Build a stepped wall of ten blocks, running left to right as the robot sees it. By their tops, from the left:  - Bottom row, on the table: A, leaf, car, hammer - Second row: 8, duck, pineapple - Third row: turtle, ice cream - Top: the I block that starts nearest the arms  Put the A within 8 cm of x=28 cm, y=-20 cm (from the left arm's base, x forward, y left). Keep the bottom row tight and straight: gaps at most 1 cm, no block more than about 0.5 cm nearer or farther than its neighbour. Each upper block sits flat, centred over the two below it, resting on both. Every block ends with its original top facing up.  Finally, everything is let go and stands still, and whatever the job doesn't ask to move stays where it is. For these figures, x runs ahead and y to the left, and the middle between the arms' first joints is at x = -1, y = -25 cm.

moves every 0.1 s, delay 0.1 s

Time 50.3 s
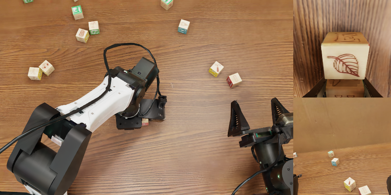C571 R561674312484500599597521516098 L486723312501600498504497400030

L500500501501500500533
L500500501500500500519
hold
hold
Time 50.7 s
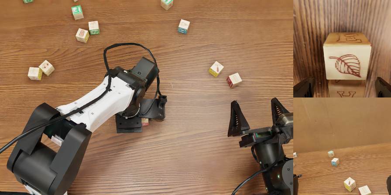C571 R561674312484500599597521516098 L486723312501600498504498400062

hold
R498502509497498498495 L500494501
R497504519494497496495 L501487502
R496511523487495492493 L499478507
R495508522485491488495 L498469513502498498500
R493499520487489486494 L494463521504495497500
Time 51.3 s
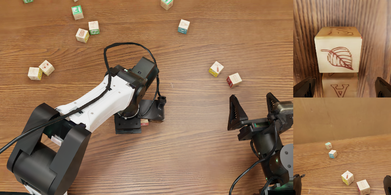C571 R561679317482513598597519515090 L485721311499600495504495400062

R491497520488487486500 L488459524505493497500
R490501518487486485494 L478463529506490497500
R492503518487486485495 L472467532507488496500
R494498513493489489500 L478475525506491497500
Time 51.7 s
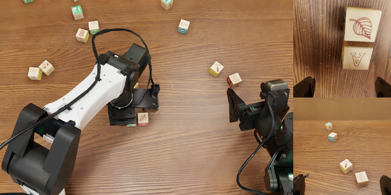C571 R559683323475536590597511522082 L479715315499600494512494401062

R495497513494489489495 L476478523505491497500
R495501514490489488500 L473479524505490498500
R496496514494491490500 L478481522505492498500
R496498515494491490500 L475483523505491498500
